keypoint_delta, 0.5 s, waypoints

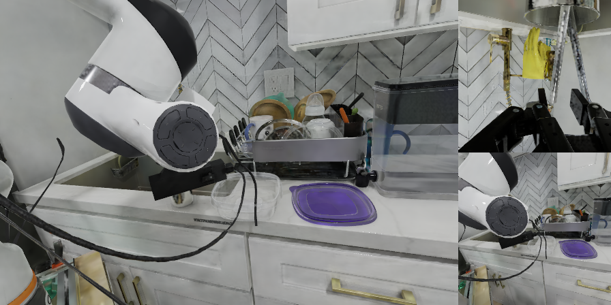R -167 134 541, -34 23 91, -94 1 -35, 32. Camera 557, -4 33 94, 99 11 0

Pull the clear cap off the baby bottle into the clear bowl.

R559444504539520503492511499
